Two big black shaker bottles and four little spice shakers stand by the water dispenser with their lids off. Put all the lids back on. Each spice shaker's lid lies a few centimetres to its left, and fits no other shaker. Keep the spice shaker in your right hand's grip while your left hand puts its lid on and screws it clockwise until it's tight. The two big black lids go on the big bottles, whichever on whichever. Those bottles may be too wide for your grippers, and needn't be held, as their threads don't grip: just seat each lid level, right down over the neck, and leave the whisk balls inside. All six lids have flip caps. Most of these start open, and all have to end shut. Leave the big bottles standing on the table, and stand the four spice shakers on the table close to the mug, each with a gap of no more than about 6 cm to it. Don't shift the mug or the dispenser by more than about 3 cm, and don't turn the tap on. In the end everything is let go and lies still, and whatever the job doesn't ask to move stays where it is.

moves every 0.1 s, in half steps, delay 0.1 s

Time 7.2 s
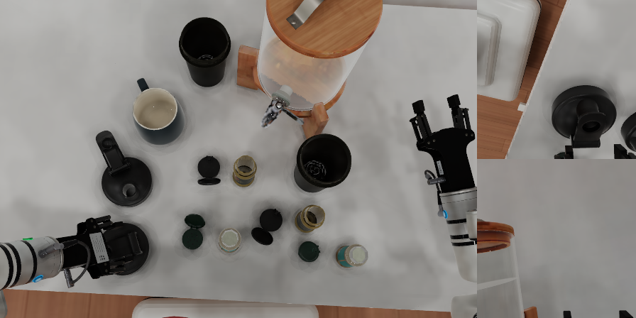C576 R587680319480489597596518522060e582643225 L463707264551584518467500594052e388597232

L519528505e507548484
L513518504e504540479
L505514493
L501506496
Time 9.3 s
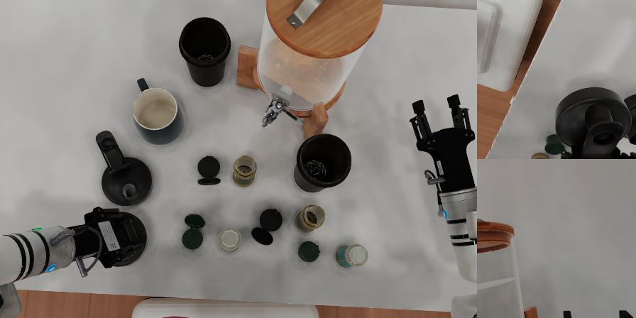C576 R587680319480489597596518522060e582643225 L467697274548584525453500588038e389603227

L542458596502476500490e532546549
L545458599502476500490
L545460599500474500490
L546458603500476500490
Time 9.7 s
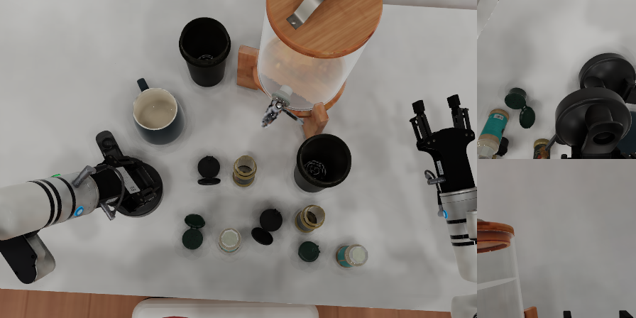C576 R587680319480489597596518522060e582643225 L474688295541584535435500576038e396610239

L548456603502476500490
L547456601502474500490
L548456603500476500490
L546456605500476500490
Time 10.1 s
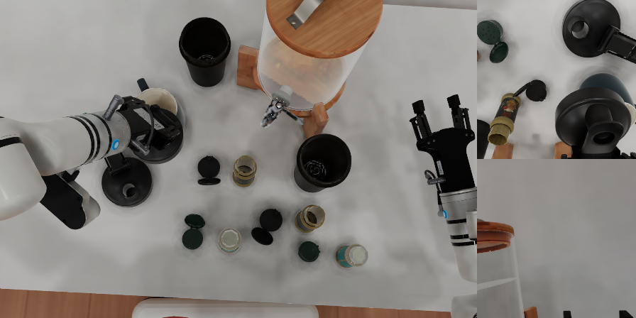C576 R587680319480489597596518522060e582643225 L482680317533584543421500562038e409610255

L548456603500474500490
L547466601500474500490
L550474603502474500490
L550486605502474500490
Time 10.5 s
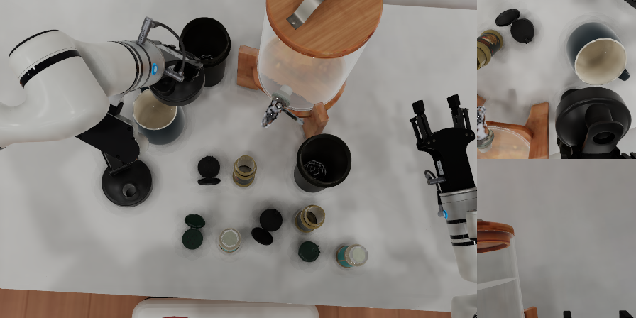C576 R587680319480489597596518522060e582643225 L489673339523584549410500543038e426606268

L552494606500474498490
L538496560500486498490
L525498512
L507502497
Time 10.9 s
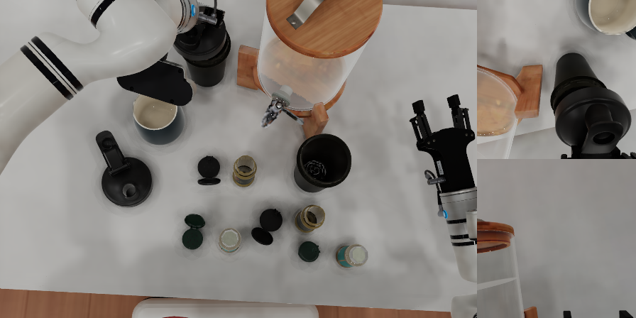C576 R587680319480489597596518522060e582643225 L495672353518584551406500533038e442603273

hold
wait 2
L507506503
L510510508
L511518506
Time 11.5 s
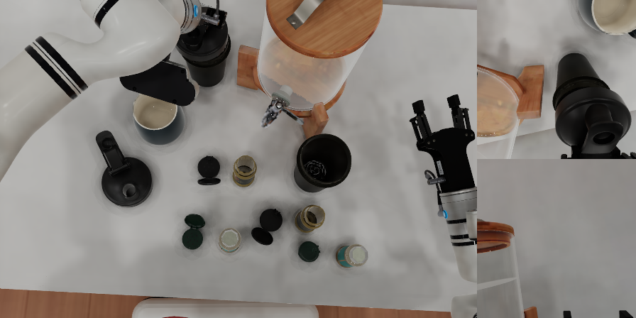C576 R587680319480489597596518522060e582643225 L496673353518584551405500533038e443603273

L509522502
L504522499
L500520500
L498522500
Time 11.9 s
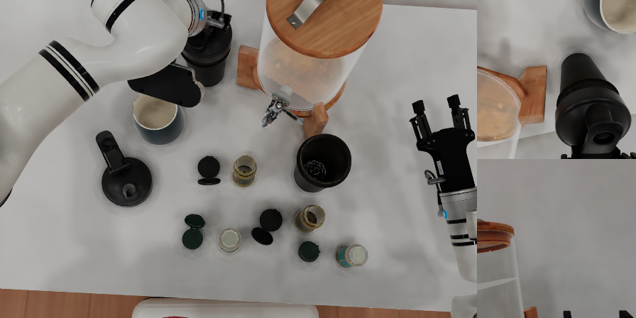C576 R587680319480489597596518522060e582643225 L497677354518584551406501533038e446605273

L498526500
L498526500
L498524498
L498514498
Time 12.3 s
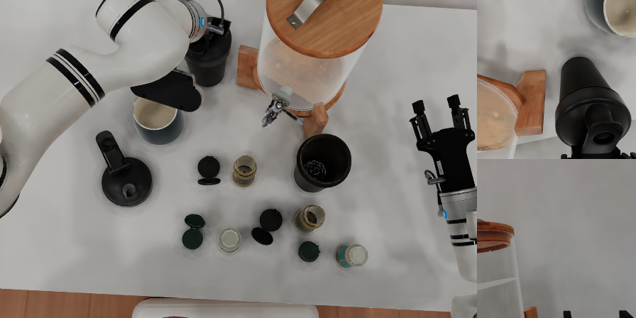C576 R587680319480489597596518522060e582643225 L497681354518584551406501533038e446606272

L498506500
L498504498
L498504498
L498504498
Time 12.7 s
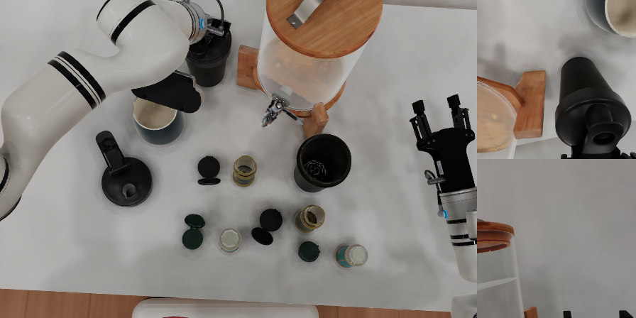C576 R587680319480489597596518522060e582643225 L497681354519584552406501533038e447607272

L498504498
L498504498
L497504496
L497504496
L497504496
L498504498
L498504498
L497504496
L497500496498500502514
L497496494498500502514
L493472485498498500512
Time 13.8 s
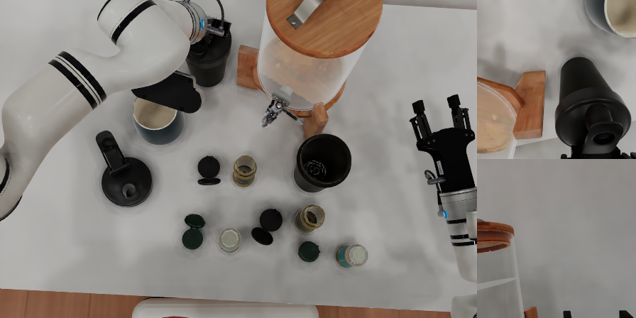C576 R587680319480489597596518522060e582643225 L496682353517584551406500533048e446606272

L490446481
L453454456485482505500
L419474428469466510500
L412482411463460509500
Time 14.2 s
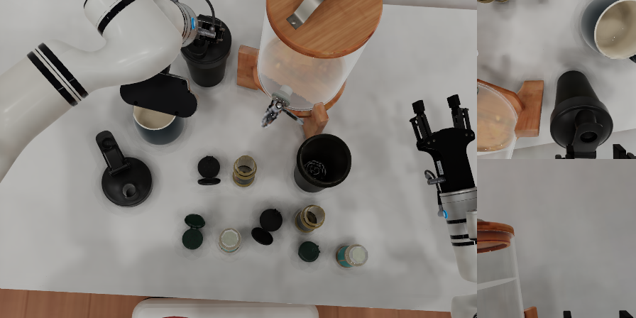C576 R587680319480489597596518522060e582643225 L488675343509590542402501520051e441603273

L409484407462458505500
L410504409460458501500
L410524411459456500500e465488496
L415550414458454496500e464504491
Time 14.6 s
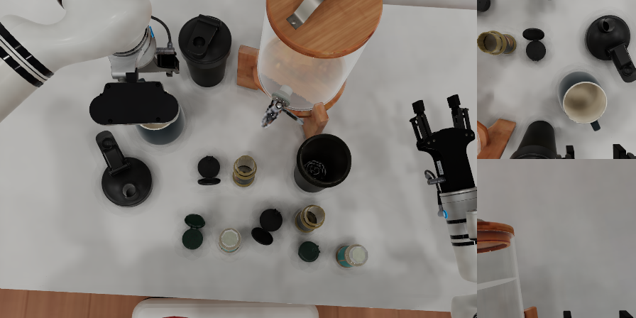C576 R587680319480489597596518522060e582643225 L470677323498599514401500489051e436600273

L420566419460454491500
L422576419459454487500
L425578416460454483500
L456546451478472490500
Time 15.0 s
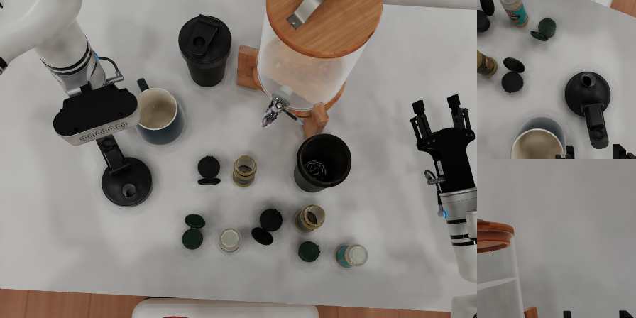C576 R587680319480489597596518522060e582643225 L454691306507599486409500457051e430603271

L485514485493490497500
L507498503
L503498504
L503498504
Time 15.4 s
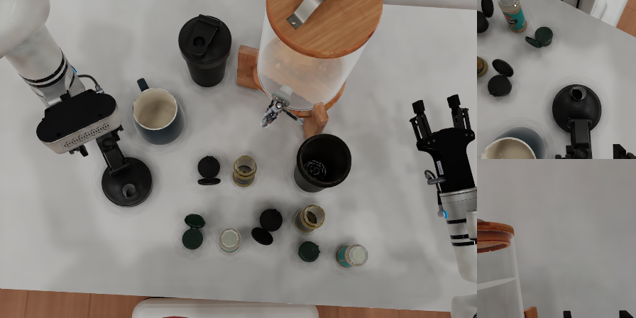C576 R587680319480489597596518522060e582643225 L452693304509598483411500454051e428607269

L503498504
L503498504
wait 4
L508522486
L515546473
L517572458
L520582456
L513570471
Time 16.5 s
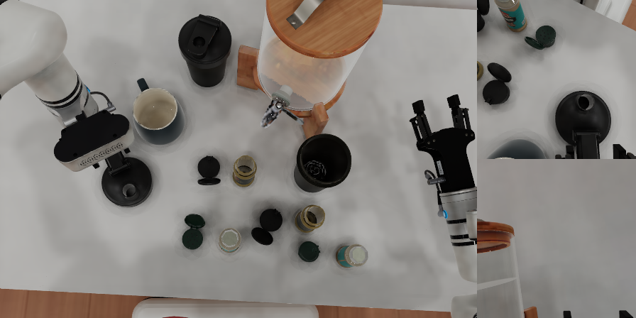C576 R587680319480489597596518522060e582643225 L456705299509598484412500453051e427612266

L506552487
L499528496
L499510496
L498504498
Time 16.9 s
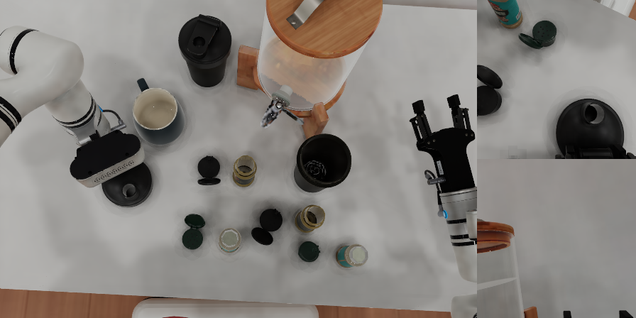C576 R587680319480489597596518522060e582643225 L457711297509598483412501453051e429616265

hold
hold
hold
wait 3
L500500498500500500460
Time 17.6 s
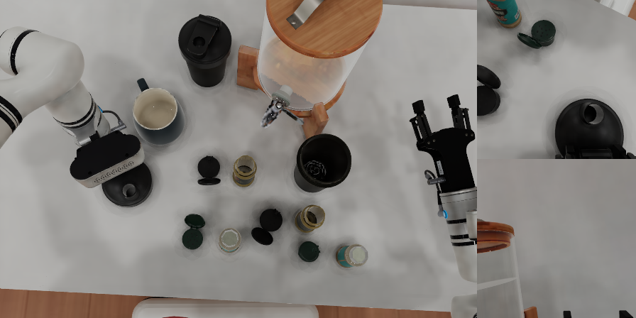C576 R587680319480489597596518522060e582643225 L457712297509598483411500454051e429616265

L500500500500500500460
L500500500500500500461
L500500500500500500463
L500500500500500500462
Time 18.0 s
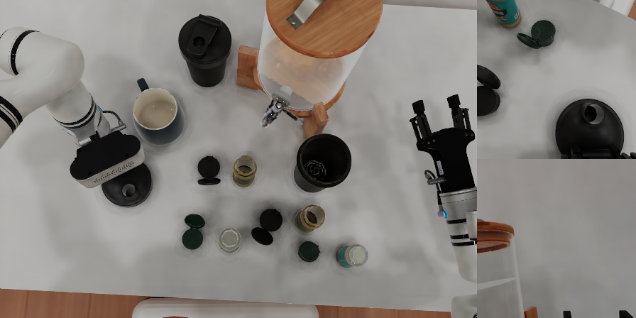C576 R587680319480489597596518522060e582643225 L457712297509598483411500454038e429616265

L500500500500500500462
L500494500
L500490500
L520466496500484500490
L540446495500470500490
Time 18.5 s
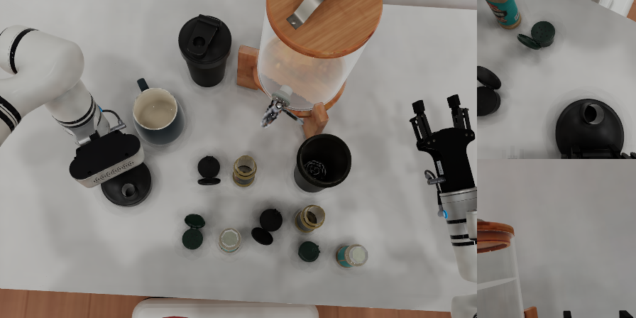C576 R587680319480489597596518522060e582643225 L458709297509598484414499448038e428616265

L568434491500456498490
L585430488500442500490
L597430486502440498490
L595430486502440500490
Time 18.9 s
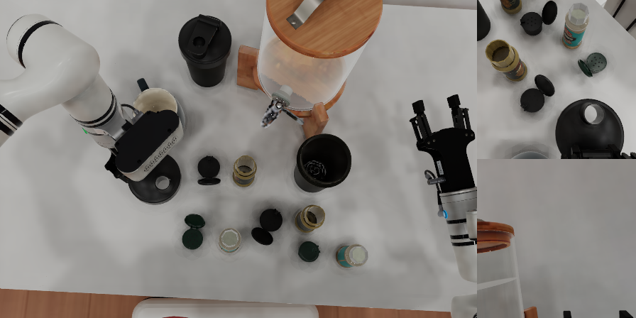C576 R587680319480489597596518522060e582643225 L472696295515598488438500421038e427614265

L595430486500440500490e524478520
L597430488502442500490e535472524
L599428487502440498490
L599430486502440498490
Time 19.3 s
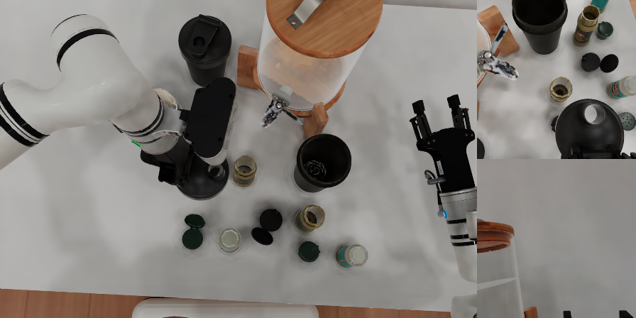C576 R587680319480489597596518522060e582643225 L494681292519598497489499401038e435611269

L607456484502442500490
L617480482502442502490
L622496479500442500490
L622500477500442500490e613476497
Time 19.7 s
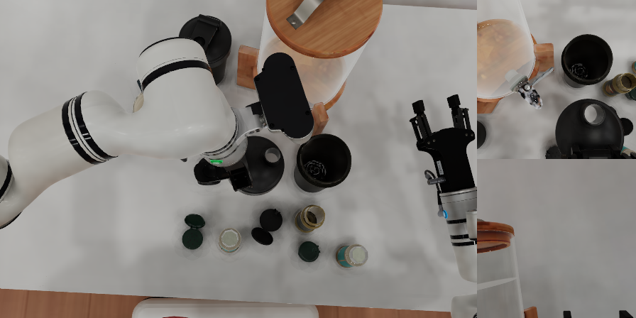C576 R587680319480489597596518522060e582643225 L515675290517598507537500407038e453608270

L624500477500440500490e618462488
L626496478502440500490
L576498484502468500490
L528500487
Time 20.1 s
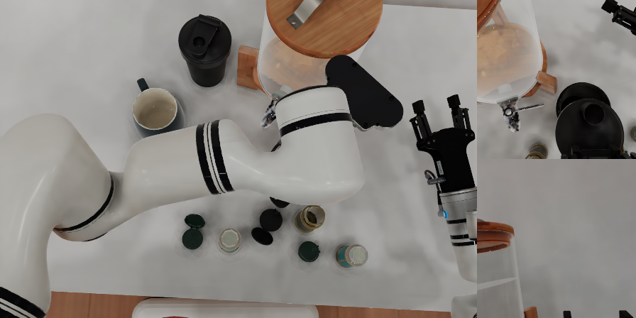C576 R587680319480489597596518522060e582643225 L537675286514598513569500428038e472603268

hold
hold
hold
L505500515
L512500530
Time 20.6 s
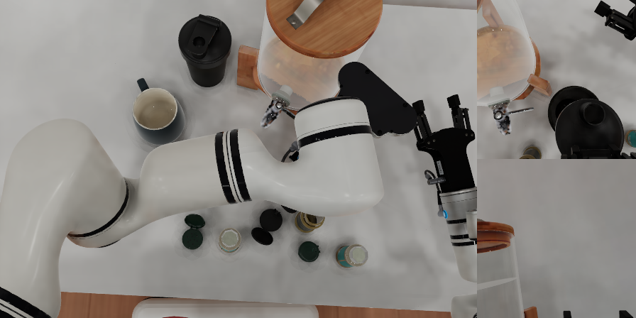C576 R587680319480489597596518522060e582643225 L537675288514598513569500428038e475602267

L514500530
L515502524
L508508513e510478500
L505512505e503482504
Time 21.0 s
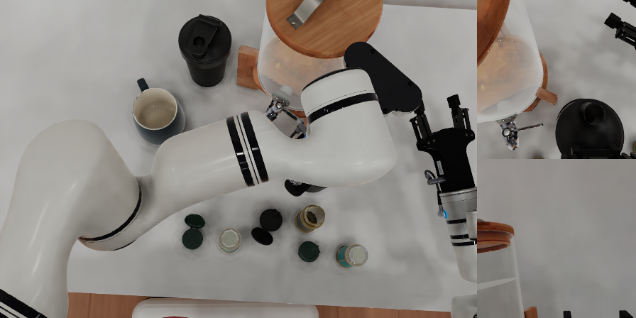C576 R587680319480489597596518522060e582643225 L539676293513598513569500428038e477600266

L505512503
L503514504
L502520498
L500524500
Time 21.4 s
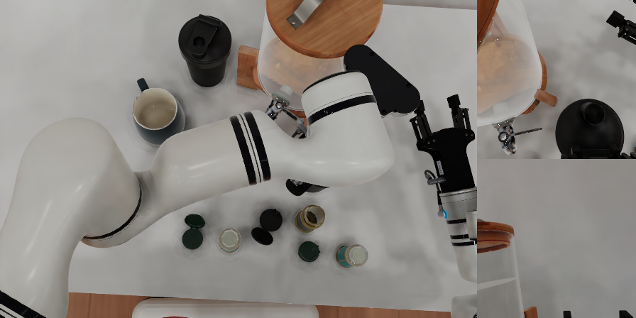C576 R587680319480489597596518522060e582643225 L540678293514598513569500428038e478598267

L500524500e500496500
L500524500e500494502
L504508501
L502504500
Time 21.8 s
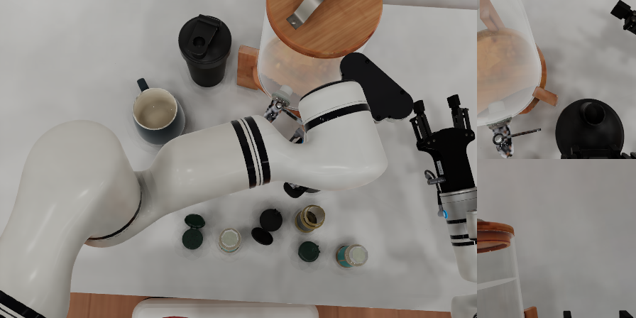C576 R587680319480489597596518522060e582643225 L540682293514598513569500428038e478599266

L500504500
L500504500
L500504500
L500504500
L500504500
L500504500
L500504500
L500504500
L500504500
L500504500
L500504500
L500504500500500500522
L500504500500500500522
L492502489500500500519
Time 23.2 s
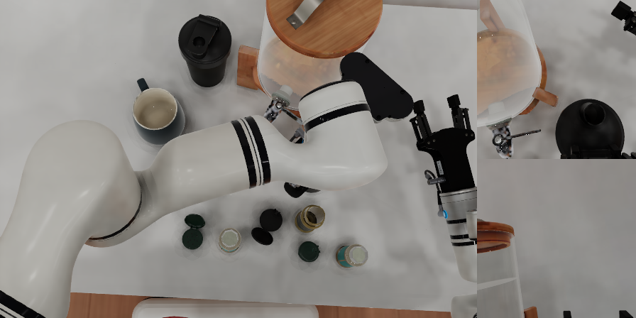C576 R587680319480489597596518522060e582643225 L540683293514598513569500428054e476599267

L483500483500500500505
L461498465
L442498450e431492531
L432498440e428488528
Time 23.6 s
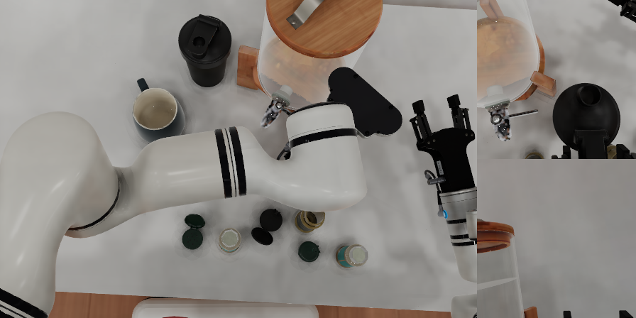C576 R587680319480489597596518522060e582643225 L533683285513598513570500428059e470600270

L436494441
L468498449
L501498453
L526500467
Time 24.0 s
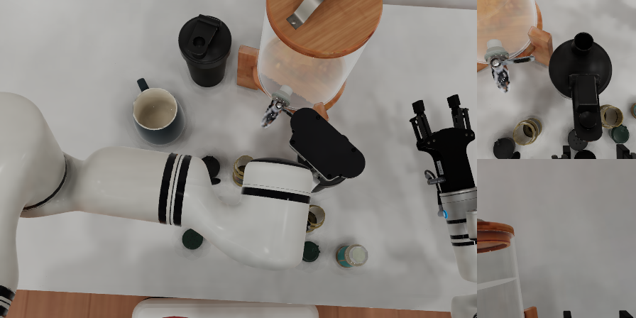C576 R587680319480489597596518522060e582643225 L526683274514598513570500429059e463599272

L532502478
L531478500e530468498
L527454511e523452502
L523448524504500497500
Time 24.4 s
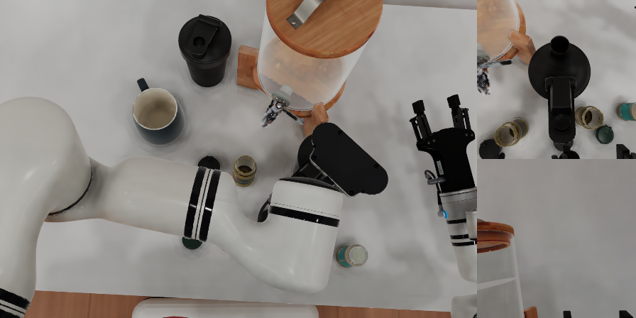C576 R587680319480489597596518522060e582643225 L532679272514598513569499428059e468596271

L519456523
L524462528504500497500
L533466535506500497500
L543476543505500495500
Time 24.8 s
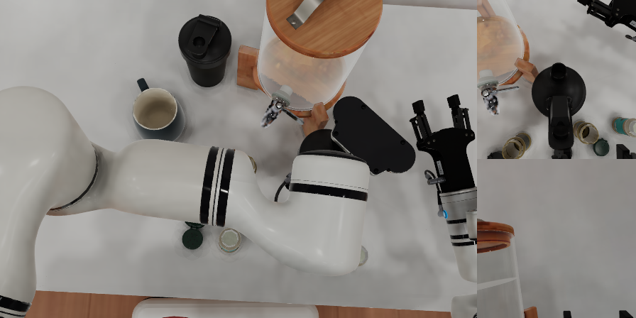C576 R587680319480489597596518522060e582643225 L536672277516598515569500428059e471591271

L551484545505500495500
L552498547
L553506543503500495500e545488477
L548518538503500495500e540496476
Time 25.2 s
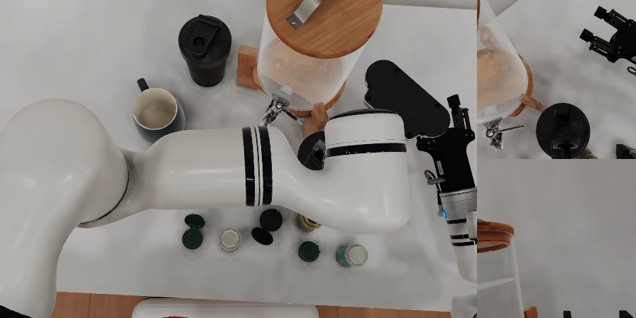C576 R587680319480489597596518522060e582643225 L546669288518597518569501428059e478589268

L547524536503500495500
L530534519
L515540503
L506532497
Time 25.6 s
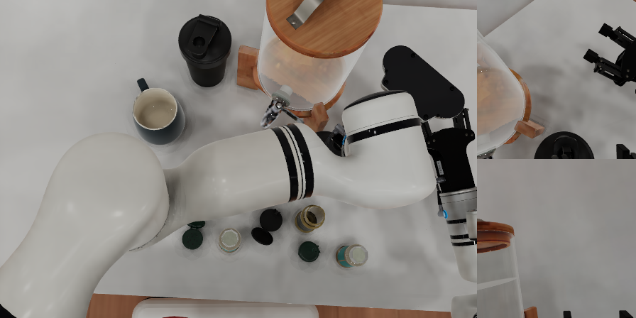C576 R587680319480489597596518522060e582643225 L553675294521596520570500428059e485590264

L502524498
L500496498
L495480493e497472505
L497482494e497474505
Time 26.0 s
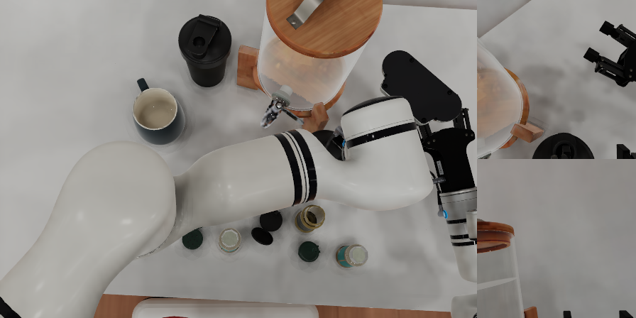C576 R587680319480489597596518522060e582643225 L553676294520596520570501428059e486591263

L506486501
hold
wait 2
R492500469493498497500 L497484493500500500491
R484502438485496495500 L493470485498498500491
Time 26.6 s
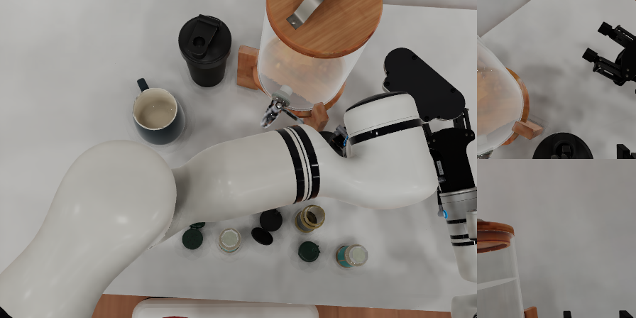C576 R588679318478490597596517523060e579644219 L553674293521596520570500428057e484588264

R468512394476496490500e414514343 L475490452494492499493
R460518371470494489500 L459514420490486500500
R477512354468498490500e466462319 L449542410486486501500
R486514350469500487500e461450355 L450554420488484500500e469506518
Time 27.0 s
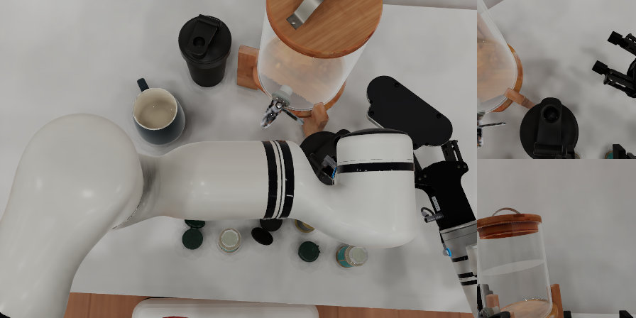C576 R578679297471508595595514528060e566644195 L547676279519597515577495436050e479587267

R488532360468498484500 L454564417486484501500e476510513
R482546371470494483500 L459562414485486497500
R475556377470492483500 L460564416487486496500
R473562379470492483500e482448434 L459568412485486497500
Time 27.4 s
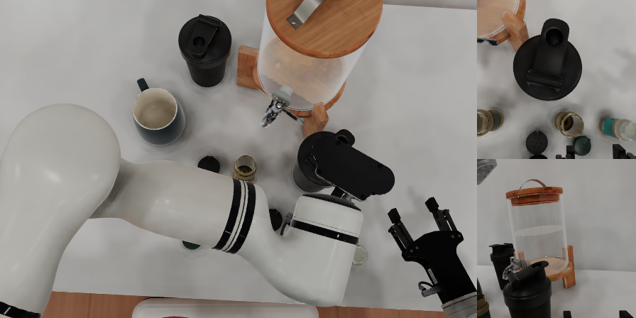C576 R574687271469531590595509529060e559635175 L537689263518598509584489447050e474591270

R473562379472492483500e484444438 L478540447491492498500
R481560375472494481500 L494512481e502496500
R477558376472494481500 L504498499e508484499
R473556379474494482500
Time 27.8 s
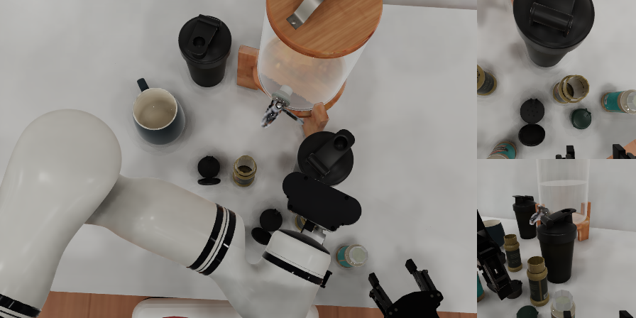C576 R568699247470551581594502534060e555626166 L534694256519598506586486451050e472594270

R484534428486498490500e487466474
R493510475e503480483
R506500497
R504502497
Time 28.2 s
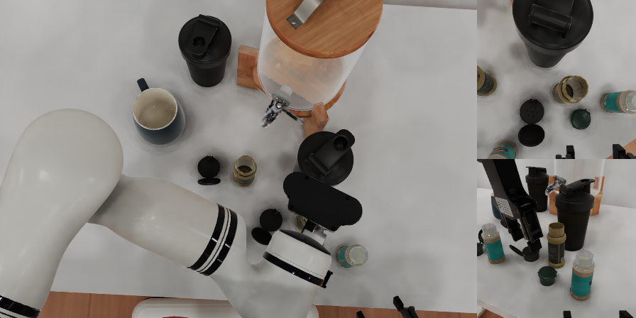C576 R566703238471557577594500535060e552622163 L534694256519598506586486451050e473593270

hold
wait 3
L510520508
L517540517
L526564522
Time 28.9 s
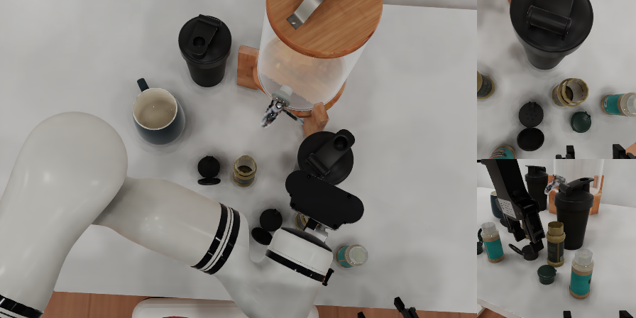C576 R566703238471557577594500535060e552621162 L536698258519598506586486451050e474596269

L535578522
L527574511
L514566499
L505552495
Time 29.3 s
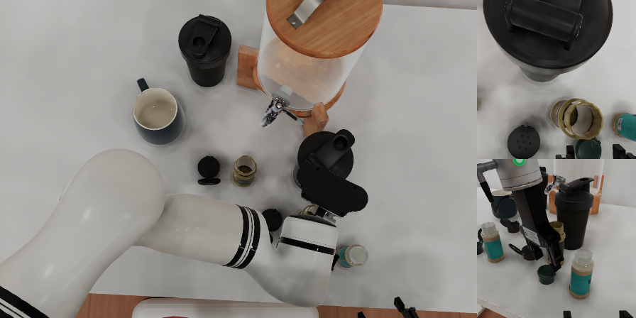C576 R566703238471557577594500535060e552621162 L541710262519598506586486450050e478604265

L501540494
L501520494
L502508498
hold
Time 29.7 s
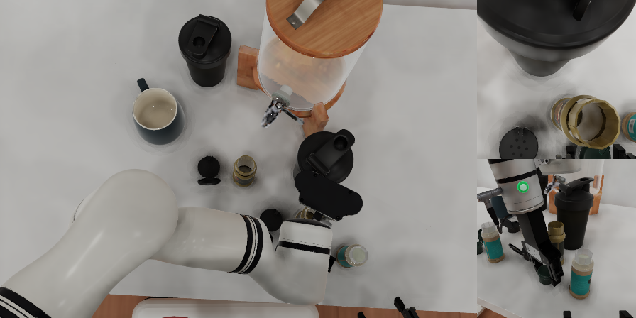C576 R566703238471557577594500535060e552621162 L541717261519598506586486451050e479609262

hold
hold
hold
L498500500500500500460
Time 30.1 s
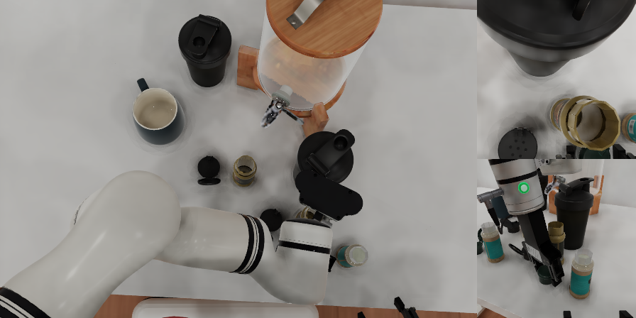C576 R566703238471557577594500535060e552621162 L541717262519598506586486451050e480608262

L498500500500500500460
L500500500500500500462
L500500500500500500465
L500500500500500500465
